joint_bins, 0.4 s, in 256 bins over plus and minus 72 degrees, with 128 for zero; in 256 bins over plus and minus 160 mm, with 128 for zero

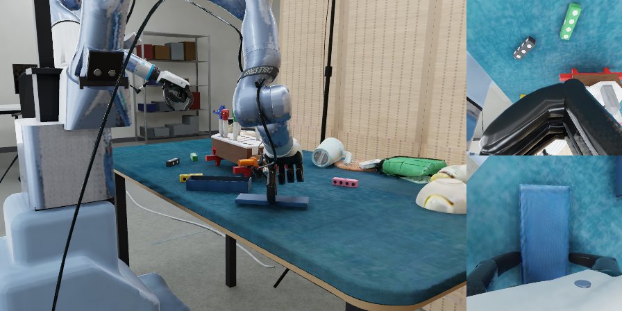R joints 47 -84 -44 -68 -81 81 4, 305 -298 16, -19 17 -97, 69 72 -1, 53, tips -8 88 125, -23 130 146, -25 79 89, -39 79 74, -58 82 68. L joints -24 -47 -18 -114 71 37 3, 357 275 176, -9 -57 -82, 99 -17 0, 33, tips 4 94 123, 24 121 144, 24 77 86, 39 75 74, 56 75 66. Camera -234 -966 266, 54 82 -18, 84 -55 0

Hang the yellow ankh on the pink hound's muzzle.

128 128 128 129 127 129 130 183 127 124 131 128 133 128 128 128 128 128 128 128 128 128 128 128 128 128 128 128 128 128 98 128 128 128 128 128 128 128 128 128 128 128 128 128 128 128
